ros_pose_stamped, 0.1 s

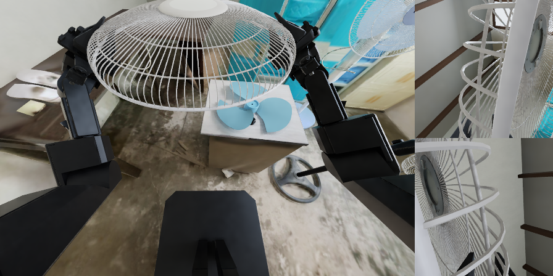R 581 -132 385, -1 81 59, 7 -59 80, 15. L 560 242 383, 8 -80 60, 5 -60 -80, 15. Base. Camera 220 24 483, 50 -1 -87, -1 -100 0
right_pose: {position: {x: 0.5806, y: -0.1317, z: 0.3850}, orientation: {x: -0.009, y: -0.452, z: -0.892, w: 0.033}}
right_gripper: {position: 0.0146}
left_pose: {position: {x: 0.5603, y: 0.2425, z: 0.3825}, orientation: {x: -0.023, y: 0.448, z: -0.893, w: 0.042}}
left_gripper: {position: 0.0153}
base: {forward: 0.0000, left: 0.0000, turn_left: 0.000}

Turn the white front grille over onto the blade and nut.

right_pose: {position: {x: 0.5815, y: -0.1326, z: 0.3869}, orientation: {x: -0.009, y: -0.451, z: -0.892, w: 0.033}}
right_gripper: {position: 0.0000}
left_pose: {position: {x: 0.5617, y: 0.2425, z: 0.3853}, orientation: {x: -0.022, y: 0.446, z: -0.894, w: 0.039}}
left_gripper: {position: 0.0000}
